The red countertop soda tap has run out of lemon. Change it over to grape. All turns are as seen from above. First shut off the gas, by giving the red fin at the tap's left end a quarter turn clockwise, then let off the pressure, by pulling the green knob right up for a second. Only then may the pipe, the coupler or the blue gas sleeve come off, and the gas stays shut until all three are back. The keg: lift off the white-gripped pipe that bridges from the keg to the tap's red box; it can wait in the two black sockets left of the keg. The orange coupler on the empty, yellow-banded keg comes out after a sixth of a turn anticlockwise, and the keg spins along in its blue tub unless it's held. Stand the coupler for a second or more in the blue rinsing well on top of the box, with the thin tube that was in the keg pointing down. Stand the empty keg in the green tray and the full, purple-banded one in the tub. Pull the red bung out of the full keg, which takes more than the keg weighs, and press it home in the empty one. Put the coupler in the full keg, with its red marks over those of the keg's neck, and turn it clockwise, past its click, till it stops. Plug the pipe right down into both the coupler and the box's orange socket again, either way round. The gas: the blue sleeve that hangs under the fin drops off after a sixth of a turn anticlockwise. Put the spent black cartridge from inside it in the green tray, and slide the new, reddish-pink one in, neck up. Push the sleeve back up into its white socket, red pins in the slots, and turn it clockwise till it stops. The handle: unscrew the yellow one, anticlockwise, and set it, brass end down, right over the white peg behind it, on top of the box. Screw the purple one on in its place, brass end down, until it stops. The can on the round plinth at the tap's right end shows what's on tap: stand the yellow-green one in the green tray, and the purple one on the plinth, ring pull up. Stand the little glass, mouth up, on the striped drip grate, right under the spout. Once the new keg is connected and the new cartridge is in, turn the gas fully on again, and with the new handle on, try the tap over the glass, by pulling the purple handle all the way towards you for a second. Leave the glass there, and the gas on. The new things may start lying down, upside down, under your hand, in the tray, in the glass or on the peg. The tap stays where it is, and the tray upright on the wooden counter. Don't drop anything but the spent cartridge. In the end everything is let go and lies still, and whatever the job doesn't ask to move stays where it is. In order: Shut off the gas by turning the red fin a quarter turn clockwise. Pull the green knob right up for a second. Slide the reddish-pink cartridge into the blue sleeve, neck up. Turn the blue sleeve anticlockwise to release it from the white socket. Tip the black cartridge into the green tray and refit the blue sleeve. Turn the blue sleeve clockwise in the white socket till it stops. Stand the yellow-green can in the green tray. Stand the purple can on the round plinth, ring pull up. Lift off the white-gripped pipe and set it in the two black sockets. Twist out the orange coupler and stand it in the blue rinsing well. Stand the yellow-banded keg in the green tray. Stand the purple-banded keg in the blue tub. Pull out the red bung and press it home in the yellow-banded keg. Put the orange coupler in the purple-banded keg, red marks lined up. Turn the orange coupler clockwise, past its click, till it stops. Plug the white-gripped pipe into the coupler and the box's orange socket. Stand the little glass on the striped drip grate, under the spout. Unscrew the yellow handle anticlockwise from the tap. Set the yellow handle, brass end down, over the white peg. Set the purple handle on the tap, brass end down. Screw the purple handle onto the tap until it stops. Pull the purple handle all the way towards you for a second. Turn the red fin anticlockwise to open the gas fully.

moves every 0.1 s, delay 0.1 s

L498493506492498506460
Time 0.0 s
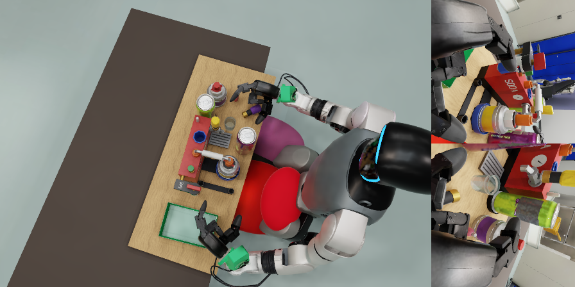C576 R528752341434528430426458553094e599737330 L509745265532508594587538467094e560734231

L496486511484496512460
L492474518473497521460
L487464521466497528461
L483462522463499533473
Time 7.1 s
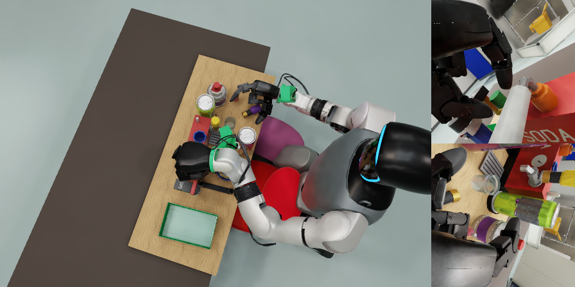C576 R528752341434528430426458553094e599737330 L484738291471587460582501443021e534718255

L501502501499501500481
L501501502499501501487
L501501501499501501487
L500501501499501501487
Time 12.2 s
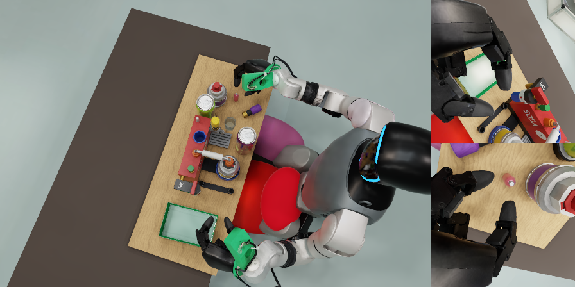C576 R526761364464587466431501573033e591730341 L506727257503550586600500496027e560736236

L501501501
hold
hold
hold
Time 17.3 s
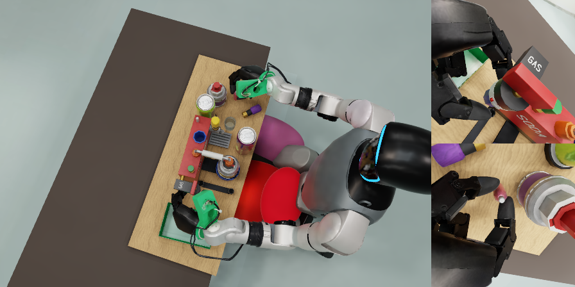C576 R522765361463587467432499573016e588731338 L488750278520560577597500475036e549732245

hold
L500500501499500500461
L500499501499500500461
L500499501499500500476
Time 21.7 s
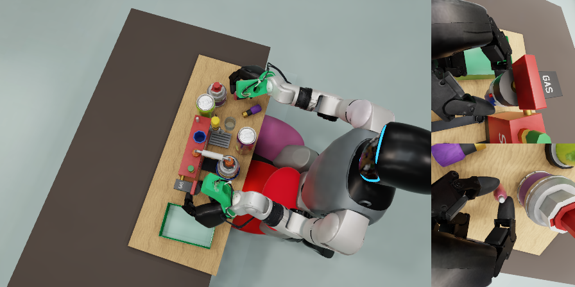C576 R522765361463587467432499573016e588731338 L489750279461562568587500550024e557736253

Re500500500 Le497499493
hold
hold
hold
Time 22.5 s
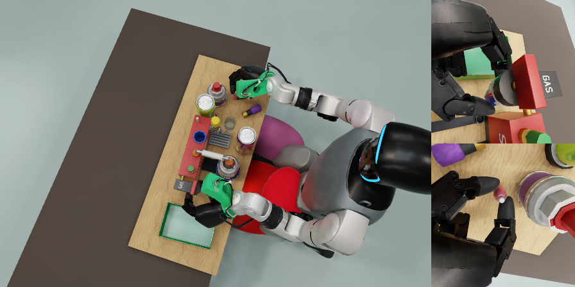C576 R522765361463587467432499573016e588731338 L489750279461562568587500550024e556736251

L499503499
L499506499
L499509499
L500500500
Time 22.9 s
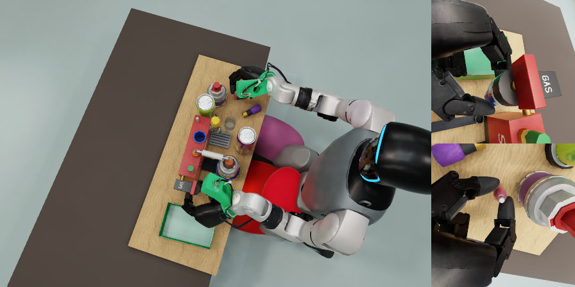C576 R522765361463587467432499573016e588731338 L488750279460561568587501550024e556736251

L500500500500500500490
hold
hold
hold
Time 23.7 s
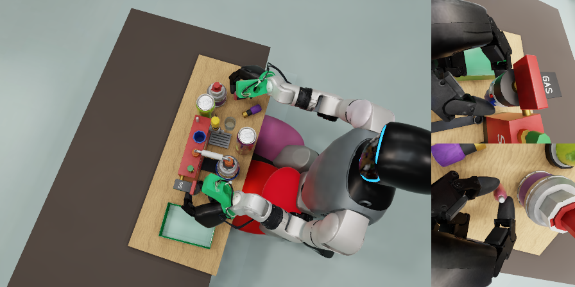C576 R522765361463587467432499573016e588731338 L488750279459560568587502550024e557736250

L500500500500500500490
hold
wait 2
L503501500500500497490
L504500500499500496490
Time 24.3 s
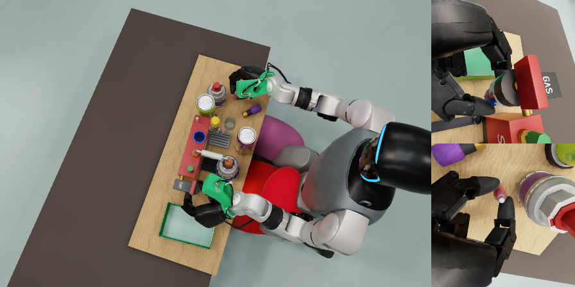C576 R522765361463587467432499573016e588731338 L488750279459560568587502550024e557736251

L503500500499500496490
L502501501
L501501501
hold
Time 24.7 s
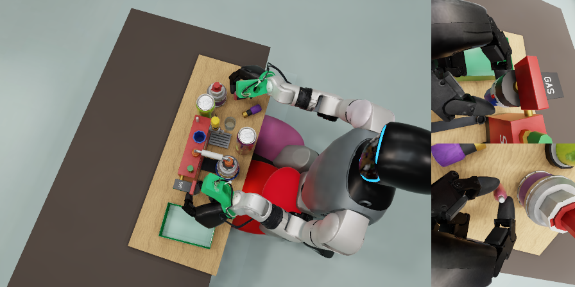C576 R522765361463587467432499573016e588731338 L489750278460562567586500550024e556736251

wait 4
L501501501500499499490
L501501500500497500490
L501501500500494500490
L501500500500493500490
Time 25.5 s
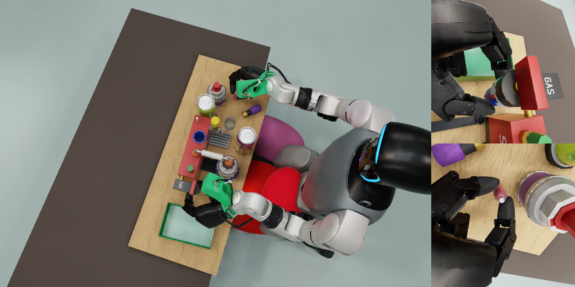C576 R522765361463587467432499573016e588731338 L489750278458562566585501553024e556736252

Re500500500 L501501500500495499490e502500506
L501501500500496499490
Re500500500 Le500500501
Re500500500 Le499500498
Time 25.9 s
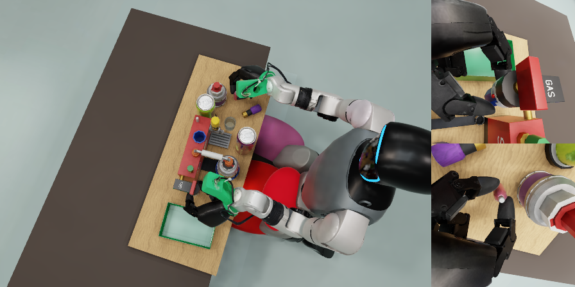C576 R522765361463587467432499573016e588731338 L489750278455563563582501558024e557736254

L501501501500499500490
hold
hold
hold
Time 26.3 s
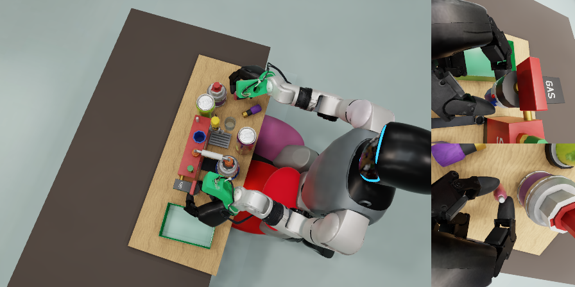C576 R522765361463587467432499573016e588731338 L489750278454563563581501559023e557736253

hold
L501504501
L501507500
L501509500
L502510500
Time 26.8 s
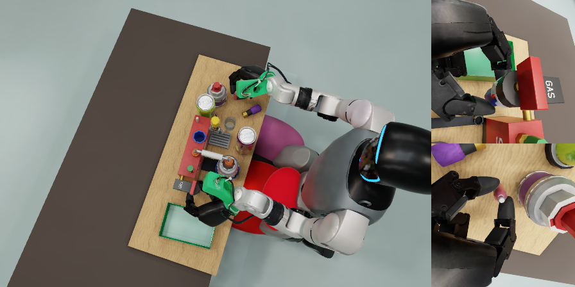C576 R522765361463587467432499573015e588731338 L489750278452561563581502559023e557736253

L502509499
L503509499499500496490
L500500500500500500490
hold
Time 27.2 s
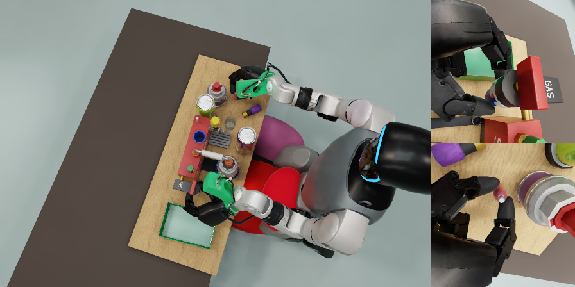C576 R522765361463587467432499573015e588731338 L488750278452561563581503559023e558736253

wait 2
L501504500500500498490
L502507500500500497490
L502509500499501496490
L502509499499501496490
L500500500500500500490
hold
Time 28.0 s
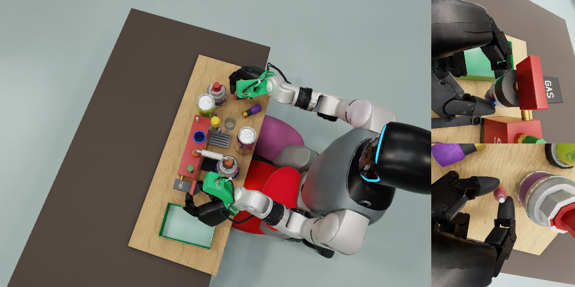C576 R522765361463587467432499573015e588731338 L488750278452561563581503559023e557736253

L501500500
hold
L502500499499501498490
L503500499499501496490
L503500499499501496490
hold
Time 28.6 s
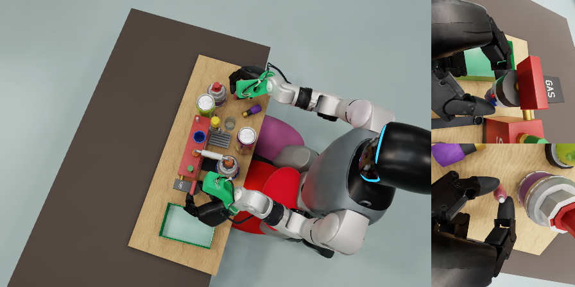C576 R522765361463587467432499573015e588731338 L489750278454563563581501558023e557736253

hold
hold
hold
L500501500500503499490
L500501499500506499490
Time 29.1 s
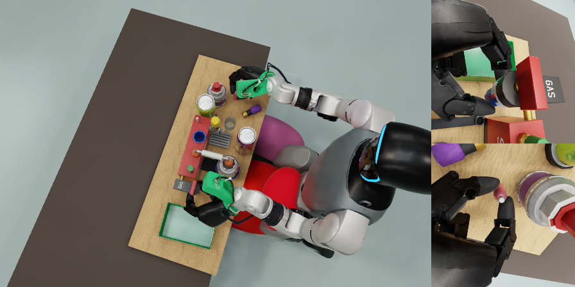C576 R522765361463587467432499573015e588731338 L489750278455563563582501557023e556736252

L501501499500510499490
L501501499500512499490
L501501500500512500490
L501501500501510499490
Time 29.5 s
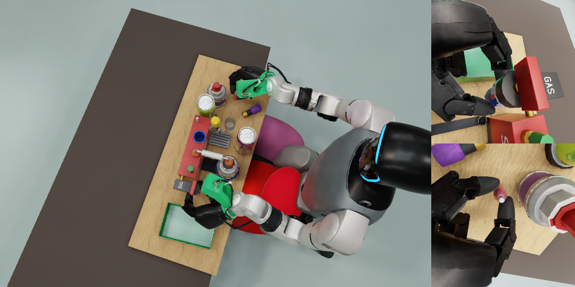C576 R522765361463587467432499573015e588731338 L489750278464564568589501546023e555735248

L501501500501506499490
hold
hold
hold
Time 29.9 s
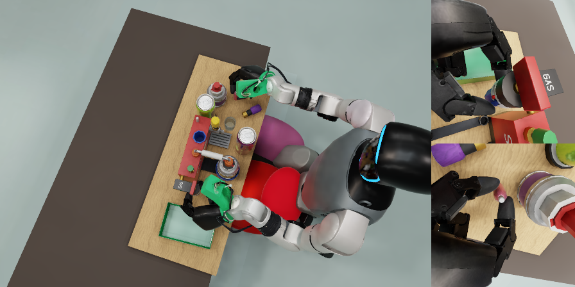C576 R522765361463587467432499573015e588731338 L489750278467564570591501542023e554735245

hold
L500504500
L501507500
L501509500
L502510499499500498490
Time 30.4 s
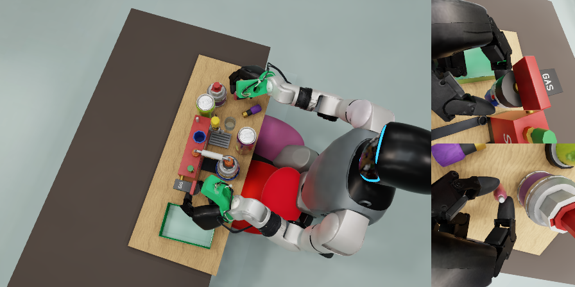C576 R522765361463587467432499573015e588731338 L489750278467562571591502541023e554735245

L502509499
L500500500500500500490
hold
hold
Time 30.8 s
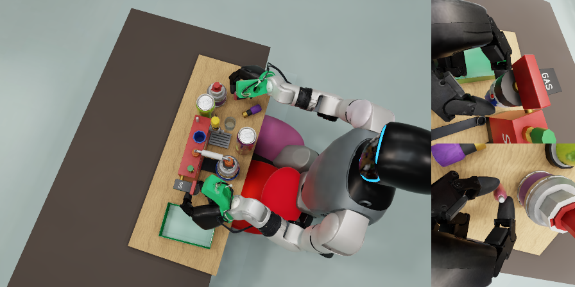C576 R522765361463587467432499573015e588731338 L488750278466562571591503541023e555735245

hold
L501504499
L502507499500500498490
L502509499499499497490
L502510498499499496490
L500500500500500500490
hold
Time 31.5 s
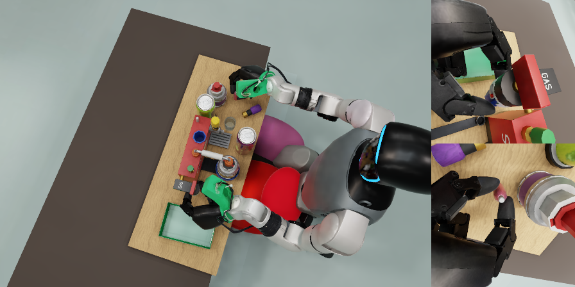C576 R522765361463587467432499573015e588731338 L488750278465562571591504541023e555735245

L501501499
hold
L502500499499500497490
L504500498499499495490
L503500498499499496490
L502500498
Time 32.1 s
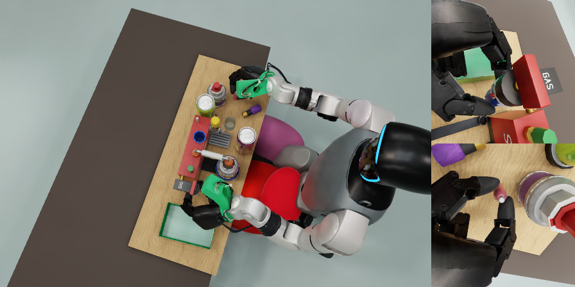C576 R522765361463587467432499573015e588731338 L489750278467564570591501542023e554735245

hold
hold
L501501499500495500490
L502501500500490500490
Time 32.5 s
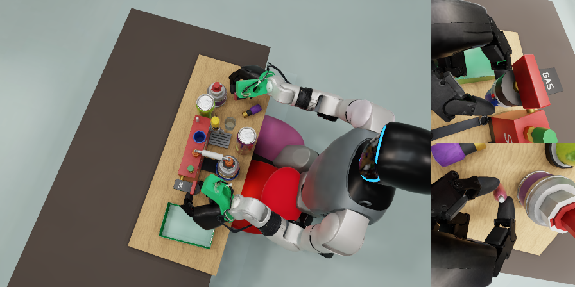C576 R522765361463587467432499573015e588731338 L489750278465564568589501545023e555735248

L502501499500485500490
L502501500500482499490
Re500500500 L501501500500487499490e505501517
Re500500500 L500501499499494499490e501500505
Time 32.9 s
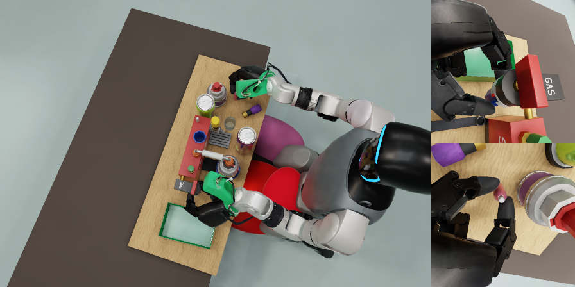C576 R522765361463587467432499573015e588731338 L490750278454564561581501559023e557736252

Re500500500 Le498500497
Re500500500 Le498500496
L501501501500495500490
Re500500500 L501501501500496500490e501500503
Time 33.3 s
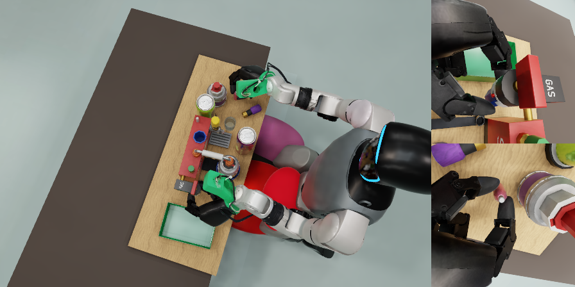C576 R522765361463587467432499573015e588731338 L490750278452564560579502561023e557736253

Re500500500 Le499500499
Re500500500 Le497499495
Re500500500 Le497499495
L500501501500495500490
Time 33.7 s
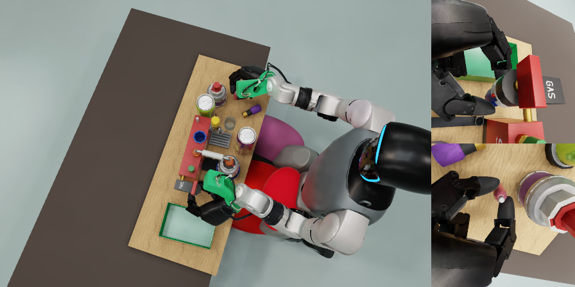C576 R522765361463587467432499573015e588731338 L490750278450564559577502563023e557736253

L500501501500495500490
L500501500500497499490
hold
hold
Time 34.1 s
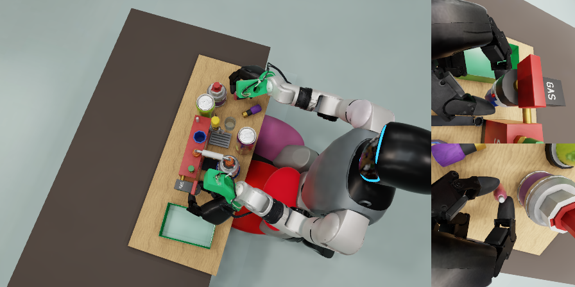C576 R522765361463587467432499573015e588731338 L490750278449564557575502566023e557736254

hold
hold
L500503500
L501506500
L501509500
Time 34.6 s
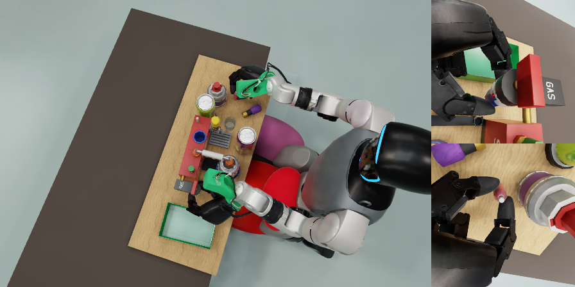C576 R522765361463587467432499573015e588731338 L489750278448563557575502566023e557736254

L502510500
L503509499
L500500500500500500490
hold
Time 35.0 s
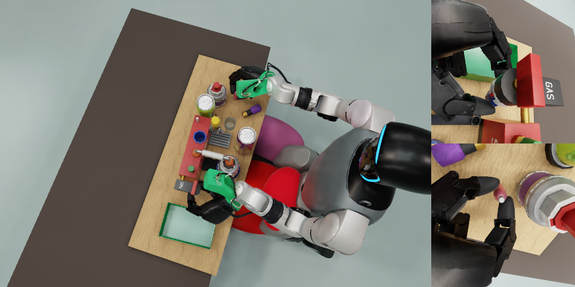C576 R522765361463587467432499573015e588731338 L489750278447562557575503566023e557736254

L501501499
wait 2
L502503499
L503506499499501498490
L503509498
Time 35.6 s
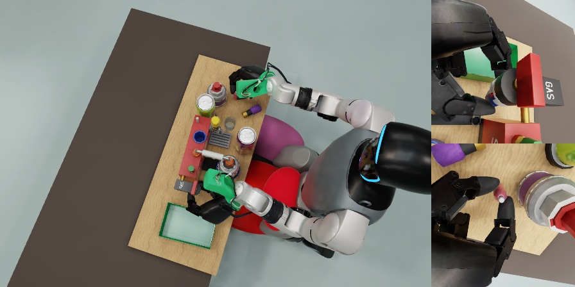C576 R522765361463587467432499573015e588731338 L489750278447562558575503566023e557736254

L503509498498501498490
L503508499498501497490
L500500500500500500490
hold
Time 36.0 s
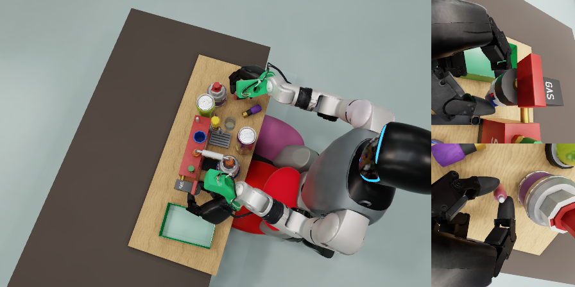C576 R522765361463587467432499573015e588731338 L489750278447562558575503566023e557736254

hold
hold
L501500499499500498490
L503500498498500497490
L502500498498500497490
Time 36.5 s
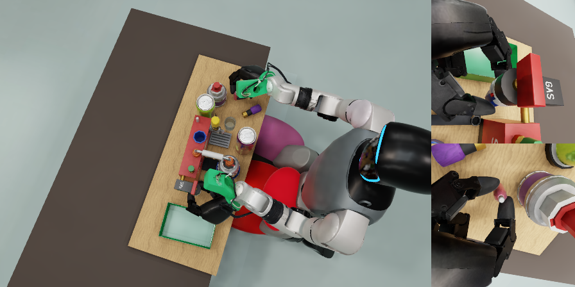C576 R522765361463587467432499573015e588731338 L489750278448563557575503566023e557736254

L501500498
hold
hold
hold
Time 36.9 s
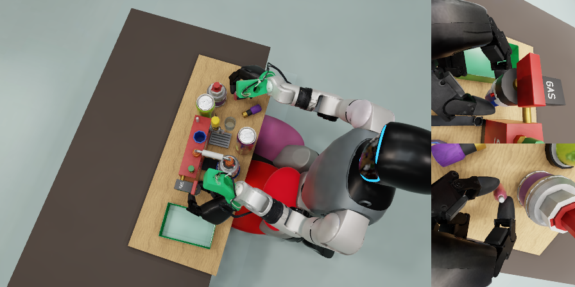C576 R522765361463587467432499573015e588731338 L490750278449564557575502566023e556736253

L500500499500503500490
L500501499500506500490
L500501500500510500490
L500501500500513500490
L501501500500512500490
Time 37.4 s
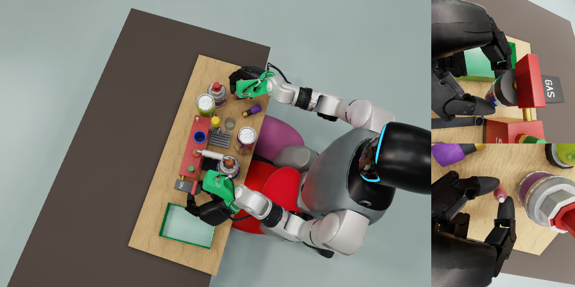C576 R522765361463587467432499573015e588731338 L489750278456564563583502556023e555735249

L501501500500510500490
L501501499500505500490
hold
hold
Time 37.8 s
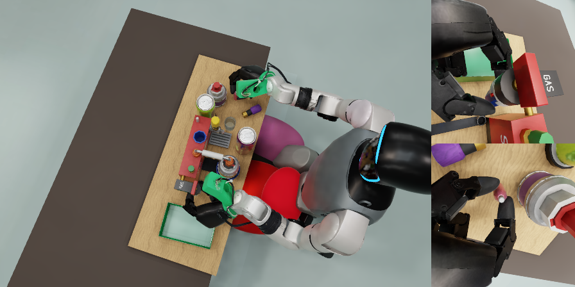C576 R522765361463587467432499573015e588731338 L490750278460564566586502550023e554735246

hold
hold
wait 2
L500501499499500500520
L500501499499500500520
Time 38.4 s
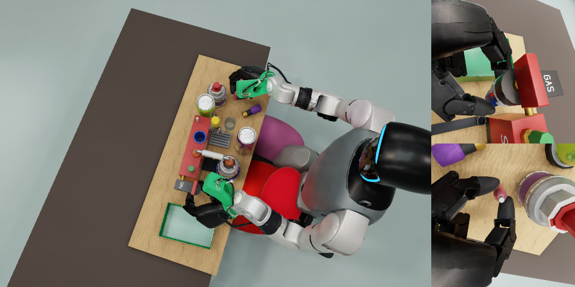C576 R522765361463587467432499573015e588731338 L490750278460564566587502550023e554735246

L500501499500500500516
L499499499500500501510
L498498499500500501508
L498498499500499501507
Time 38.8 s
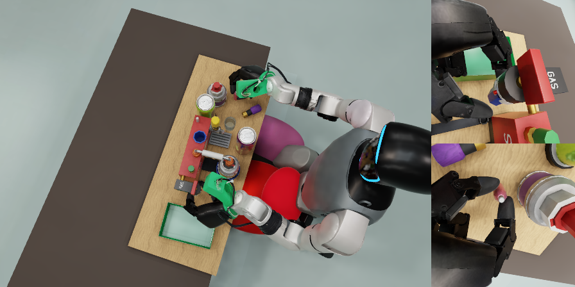C576 R522765361463587467432499573015e588731338 L490751278462564566587501549031e554735245

L499498500500500501506
L499498500500500501505
L499499500500500500505
L499499500500500500505
L499499500501512500505
L498499500501523500505
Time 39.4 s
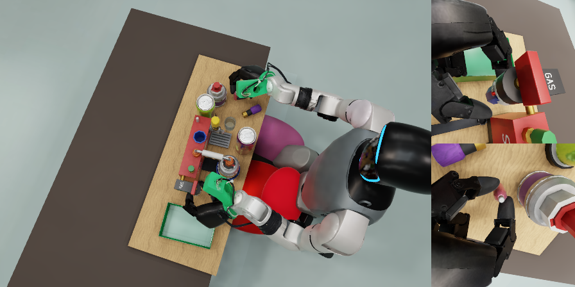C576 R522765361463587467432499573015e588731338 L489750278466564569591502542032e552733240

L498499501502538500505
L500501505503548498500
L500500505503546498500
L501499505504539498500
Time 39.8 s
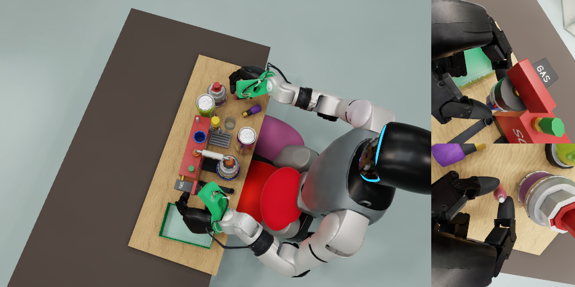C576 R522765361463587467432499573015e588731338 L488750278502564577600501497033e547727230

L501500502503522499500
L499500498502509500500
L498498497
L496497496
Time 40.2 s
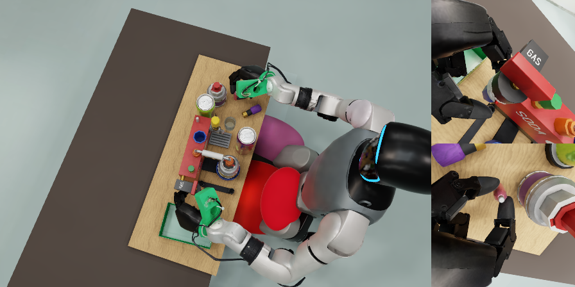C576 R522765361463587467432499573015e588731338 L490750280519560577597499477033e544723228

L496497496
L496497496
L496497497
L497497497
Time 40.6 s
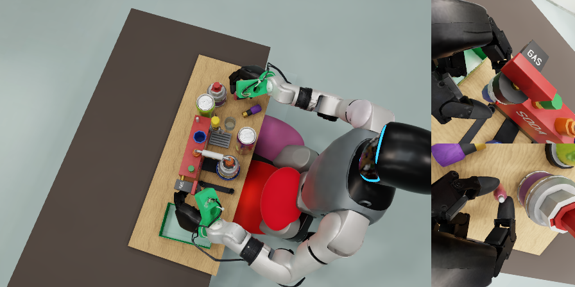C576 R522765361463587467432499573015e588731338 L489750279518561577597500477033e544723228

L498498498
hold
hold
hold
